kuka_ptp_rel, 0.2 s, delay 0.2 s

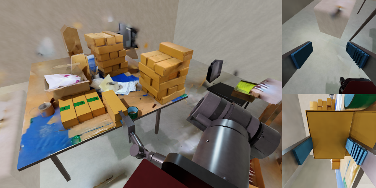R joints 106 -98 96 57 48 30 -144, 498 -510 98, 90 -43 0, 0 0 -100, 64. L joints -78 -89 105 -100 20 43 -23, 465 379 2, 74 2 -67, 2 -100 -1, 74. Torso joints 223. Base. Head -55 35. Camera 22 -62 735, 47 -67 -58, -82 -58 0

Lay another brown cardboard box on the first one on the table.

R: PTP_REL {A1 0.57, A2 0.23, A3 0.01, A4 -0.64, A5 0.07, A6 0.01, A7 0.12}
R: GRIP(22.8)
